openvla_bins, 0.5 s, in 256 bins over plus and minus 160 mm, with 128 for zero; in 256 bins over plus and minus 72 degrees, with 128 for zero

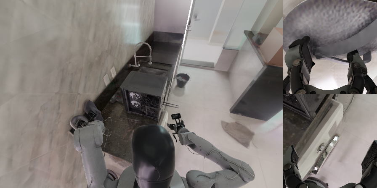R 282 251 1038, -12 -19 97, 99 -14 9, 120. L -509 257 1012, -78 3 62, 51 61 61, 63. Camera 1103, -4 -70 -71

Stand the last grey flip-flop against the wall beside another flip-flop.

128 128 128 128 128 128 255 121 129 133 128 128 129 48
